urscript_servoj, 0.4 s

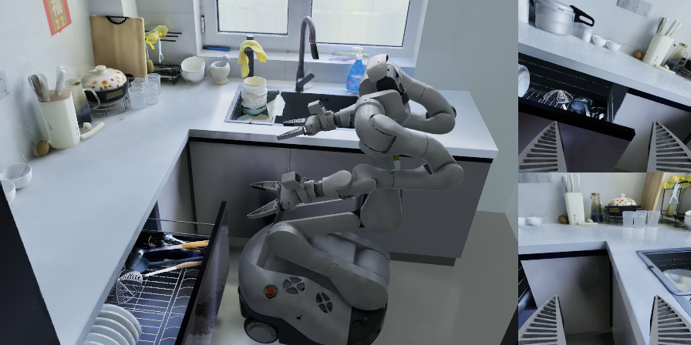R joints -142 4 8 -166 5 -24 7, 217 -252 53, 94 2 -35, 1 -100 -2, 119. L joints 141 -18 -9 -167 -16 30 -10, 214 267 53, 93 3 -36, 15 -94 31, 119. Base. Camera -146 1584 1109, 20 -80 -56, -97 -25 0
servoj([-2.4851, 0.0729, 0.1384, -2.8922, 0.0918, -0.4171, 0.1216]) # right
rq_move(1) # right
servoj([2.4573, -0.3213, -0.1515, -2.9184, -0.2874, 0.5279, -0.1770]) # left
rq_move(2) # left
set_base([0.000, 0.000, 0.0000])

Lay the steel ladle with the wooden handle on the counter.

rq_move(2) # right
rq_move(3) # left
set_base([0.019, 0.002, -0.0071])
